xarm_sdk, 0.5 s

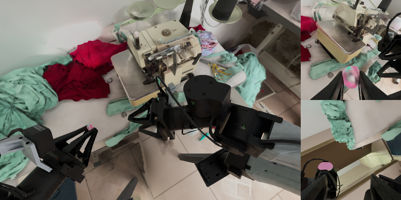R 225 5 196, 37 85 -38, -46 -19 -87, 58. L 247 123 229, 58 -75 -32, -66 -66 36, 23. Camera 141 6 548, 34 -15 -93, -42 -91 -1
right.set_servo_cartesian([224.8, 5.5, 195.8, -113.9, 18.4, -31.5])
right.set_gripper_position(503)
left.set_servo_cartesian([247.1, 123.1, 229.2, 131.3, -61.1, 0.0])
left.set_gripper_position(197)

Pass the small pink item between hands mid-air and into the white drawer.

right.set_servo_cartesian([241.6, 54.2, 248.5, -97.3, 24.9, -16.3])
right.set_gripper_position(508)
left.set_servo_cartesian([247.6, 116.9, 239.6, 128.2, -64.2, 0.1])
left.set_gripper_position(154)
